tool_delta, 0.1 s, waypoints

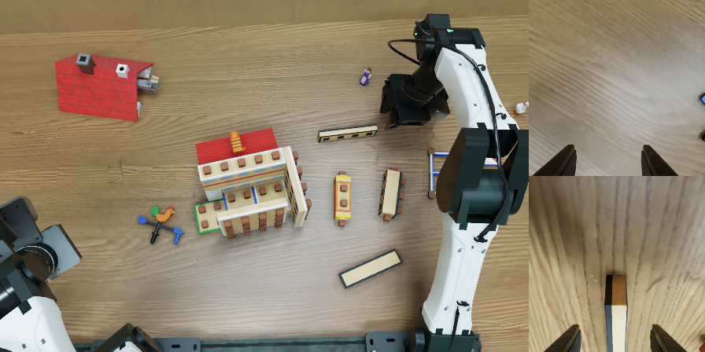R 261 837 430, -26 97 -3, 13 0 -99, 37. L -345 724 132, -23 90 37, 84 -1 55, 33. Camera 906, 0 94 34, 100 0 0

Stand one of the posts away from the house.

R500501524499498500501 L497497508500498501501
